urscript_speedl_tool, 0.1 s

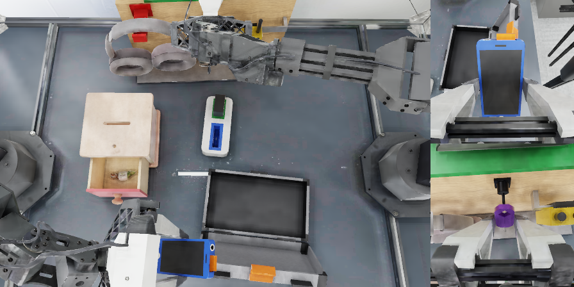R 0 595 439, 2 74 68, 100 -2 0, 22. L -51 516 -16, 74 67 -3, -3 0 -100, 52. Camera 792, 1 96 30, 100 -1 0

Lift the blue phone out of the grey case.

speedl(in_tool([0.001, 0.000, 0.025, 0.00, 0.00, 0.00]), a=5) # right
rq_move(228) # right
speedl(in_tool([0.000, 0.000, 0.000, 0.00, 0.00, 0.00]), a=5) # left
rq_move(106) # left
